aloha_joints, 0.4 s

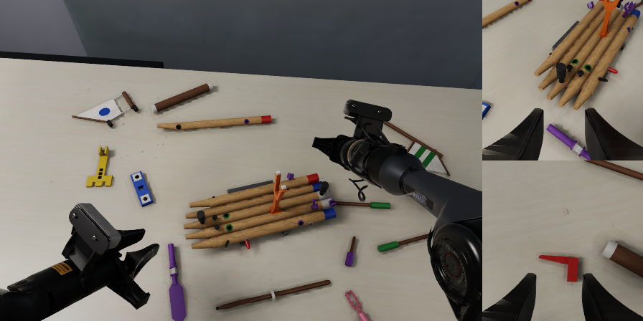R joints 23 113 -65 -48 19 74, 462 -211 90, 63 -10 -77, -23 -97 -7, 34. L joints -36 43 -16 -41 12 42, 197 149 153, 66 -50 -56, -61 -80 0, 30. Camera -8 -31 734, 55 6 -83, 10 -99 0
[-0.621, 0.745, -0.272, -0.712, 0.206, 0.728, 0.31, 0.406, 1.966, -1.128, -0.841, 0.329, 1.283, 0.35]

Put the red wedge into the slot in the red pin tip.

[-0.621, 0.745, -0.272, -0.712, 0.206, 0.728, 0.31, 0.415, 2.033, -1.136, -0.992, 0.360, 1.447, 0.34]
